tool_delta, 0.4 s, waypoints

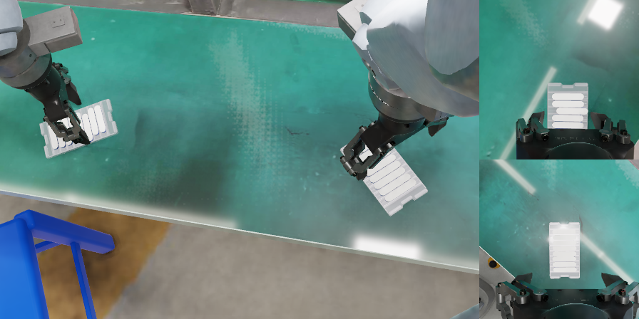R 66 762 291, 0 100 0, 86 0 51, 102. L -400 844 414, 0 100 0, 29 0 -96, 72. Camera 861, -16 92 36, 98 17 0

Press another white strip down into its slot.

R500500500500500500501 L504500501500500500501
